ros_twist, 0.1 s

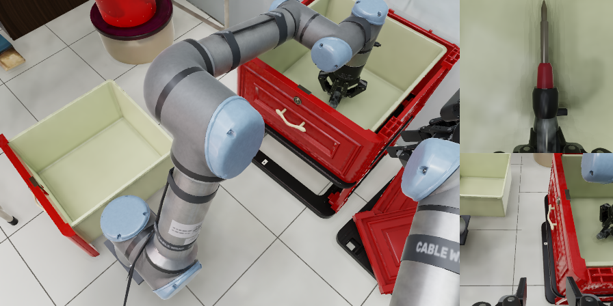R 416 -92 578, 4 63 -78, 100 -1 4, 42. L 662 142 288, 1 0 -100, 43 -90 0, 21. Camera -36 -115 1119, 36 36 -86, 71 -71 0

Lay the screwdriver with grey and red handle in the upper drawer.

right_twist: {linear: {x: 0.000, y: 0.000, z: 0.000}, angular: {x: 0.00, y: 0.00, z: 0.00}}
right_gripper: {position: 0.042}
left_twist: {linear: {x: -0.001, y: 0.002, z: -0.014}, angular: {x: 0.00, y: 0.00, z: 0.00}}
left_gripper: {position: 0.000}
